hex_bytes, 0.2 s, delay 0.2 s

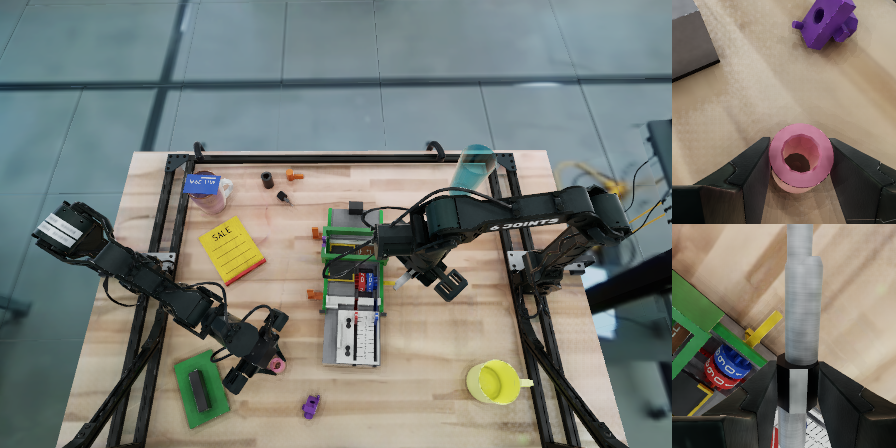R 161 779 248, -2 100 -2, 66 0 -76, 20. L -138 905 70, 60 71 -38, -53 0 -85, 30. Camera 937, -1 91 42, 100 1 0

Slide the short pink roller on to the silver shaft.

800800800800800800FFF88D8077628067F2A19FFF
